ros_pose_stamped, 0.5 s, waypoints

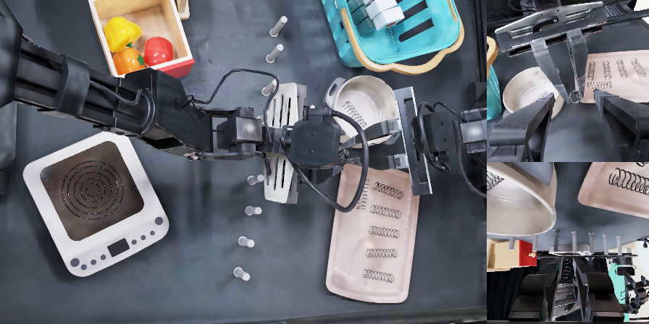R -44 -101 89, -10 83 -55, -99 -12 0, 14. L -44 -67 125, -3 -94 -34, -99 8 -14, 41. Camera -120 202 715, 10 -22 -97, -3 -97 22
right_pose: {position: {x: -0.0441, y: -0.1014, z: 0.0894}, orientation: {x: -0.661, y: 0.583, z: 0.352, w: 0.314}}
right_gripper: {position: 0.0137}
left_pose: {position: {x: -0.0443, y: -0.0670, z: 0.1247}, orientation: {x: 0.525, y: -0.627, z: 0.430, w: 0.383}}
left_gripper: {position: 0.0411}

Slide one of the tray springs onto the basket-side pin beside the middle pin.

right_pose: {position: {x: -0.0409, y: -0.0927, z: 0.0956}, orientation: {x: -0.657, y: 0.587, z: 0.352, w: 0.317}}
right_gripper: {position: 0.0000}
left_pose: {position: {x: -0.0434, y: -0.0671, z: 0.1242}, orientation: {x: 0.527, y: -0.626, z: 0.428, w: 0.383}}
left_gripper: {position: 0.0410}
